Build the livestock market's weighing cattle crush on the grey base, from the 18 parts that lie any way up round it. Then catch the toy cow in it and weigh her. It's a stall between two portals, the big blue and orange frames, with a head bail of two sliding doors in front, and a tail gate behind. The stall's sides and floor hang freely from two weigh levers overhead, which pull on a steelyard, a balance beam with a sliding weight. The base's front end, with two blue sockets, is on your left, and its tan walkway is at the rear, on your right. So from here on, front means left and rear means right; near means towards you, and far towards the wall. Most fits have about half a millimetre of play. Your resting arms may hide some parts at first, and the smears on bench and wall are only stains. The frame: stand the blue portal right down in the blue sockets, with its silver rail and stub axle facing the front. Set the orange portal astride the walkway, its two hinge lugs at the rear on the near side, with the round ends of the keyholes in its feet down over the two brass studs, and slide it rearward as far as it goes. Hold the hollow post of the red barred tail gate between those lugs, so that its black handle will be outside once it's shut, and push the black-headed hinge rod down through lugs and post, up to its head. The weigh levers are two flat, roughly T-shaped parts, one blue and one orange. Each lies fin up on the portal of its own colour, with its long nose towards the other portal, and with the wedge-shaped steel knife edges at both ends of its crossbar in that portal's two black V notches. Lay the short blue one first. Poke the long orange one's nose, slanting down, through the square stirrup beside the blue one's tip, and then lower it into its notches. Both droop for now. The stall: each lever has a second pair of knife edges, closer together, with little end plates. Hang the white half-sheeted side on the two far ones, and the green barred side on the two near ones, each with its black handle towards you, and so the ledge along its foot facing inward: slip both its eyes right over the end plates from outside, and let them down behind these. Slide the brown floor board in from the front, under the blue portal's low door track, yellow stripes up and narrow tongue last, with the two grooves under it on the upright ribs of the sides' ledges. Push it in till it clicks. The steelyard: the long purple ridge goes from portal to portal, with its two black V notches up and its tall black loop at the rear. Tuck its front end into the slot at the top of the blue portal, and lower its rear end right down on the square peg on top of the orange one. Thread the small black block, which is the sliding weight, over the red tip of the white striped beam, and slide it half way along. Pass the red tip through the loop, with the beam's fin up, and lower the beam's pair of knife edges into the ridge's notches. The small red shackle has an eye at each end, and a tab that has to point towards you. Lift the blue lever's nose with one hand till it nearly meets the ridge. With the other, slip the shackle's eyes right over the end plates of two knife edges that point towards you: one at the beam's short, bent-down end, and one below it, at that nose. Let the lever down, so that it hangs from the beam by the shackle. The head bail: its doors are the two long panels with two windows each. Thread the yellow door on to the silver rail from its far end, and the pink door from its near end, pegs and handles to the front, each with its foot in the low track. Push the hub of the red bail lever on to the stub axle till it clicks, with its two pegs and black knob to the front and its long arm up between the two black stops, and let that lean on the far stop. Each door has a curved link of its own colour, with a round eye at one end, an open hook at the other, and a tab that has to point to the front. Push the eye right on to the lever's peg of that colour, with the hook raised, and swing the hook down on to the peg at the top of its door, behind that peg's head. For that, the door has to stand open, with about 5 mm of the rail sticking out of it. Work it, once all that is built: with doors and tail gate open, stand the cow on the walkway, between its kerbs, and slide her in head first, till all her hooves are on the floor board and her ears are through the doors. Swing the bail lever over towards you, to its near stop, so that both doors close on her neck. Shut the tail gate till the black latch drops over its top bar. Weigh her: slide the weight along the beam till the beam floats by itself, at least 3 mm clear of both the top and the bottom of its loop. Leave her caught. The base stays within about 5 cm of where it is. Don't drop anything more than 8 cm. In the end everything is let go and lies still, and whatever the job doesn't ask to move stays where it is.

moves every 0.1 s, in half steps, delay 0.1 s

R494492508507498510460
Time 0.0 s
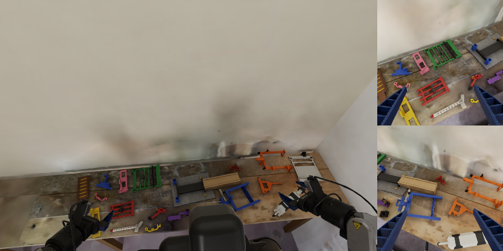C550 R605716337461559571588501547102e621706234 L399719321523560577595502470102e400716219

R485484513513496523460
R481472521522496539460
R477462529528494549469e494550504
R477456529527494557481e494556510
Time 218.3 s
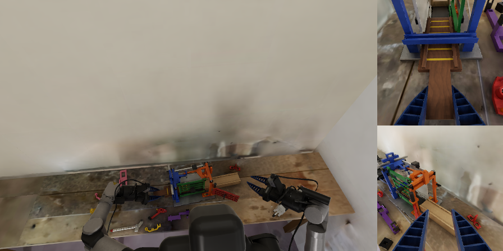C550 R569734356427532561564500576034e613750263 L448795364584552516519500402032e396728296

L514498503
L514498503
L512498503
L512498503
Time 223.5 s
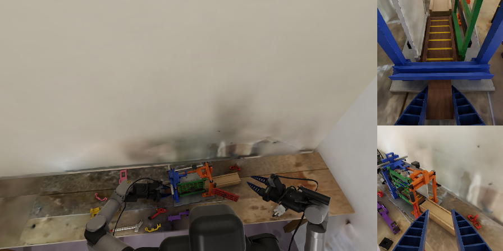C550 R569734356427532561564500576034e613750263 L464796368584552516519500402032e398729298

L516498503
L514496503
L514496503
L512498501
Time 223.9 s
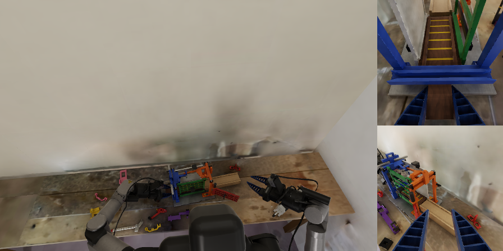C550 R569734356427532561564500576034e613750263 L466796368584552516519500402032e399729299

L512498501
L514498503
L516498503
L514496503
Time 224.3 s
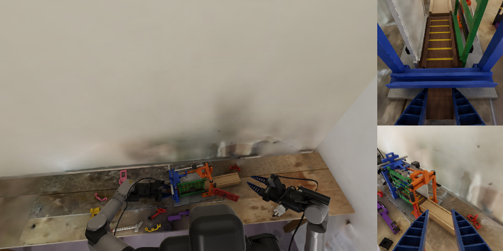C550 R569734356427532561564500576034e613750263 L467796368584552516519500402032e399729299

L512498501
L510498502
L508496500
L500500500
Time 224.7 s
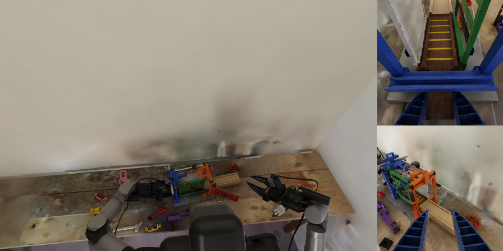C550 R569734356427532561564500576034e613750263 L468796368584552516519500402032e399729299

hold
hold
hold
hold
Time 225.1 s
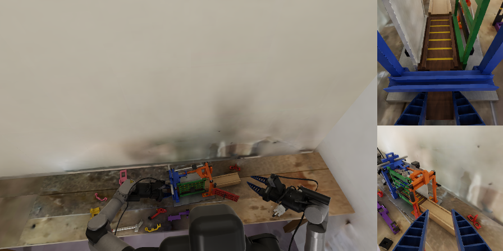C550 R569734356427532561564500576034e613750263 L468796368584552515518500402032e399730299

L498500500
L496498500
hold
hold
hold
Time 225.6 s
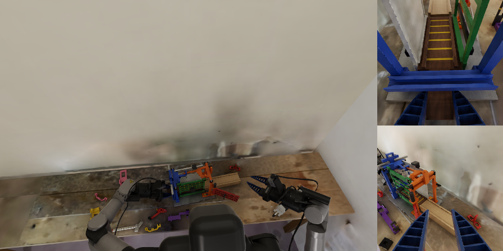C550 R569734356427532561564500576034e613750263 L468796368584552515518500402032e399730299

hold
L498500502500498502514
L500500500500498502508
L500502498500500500506
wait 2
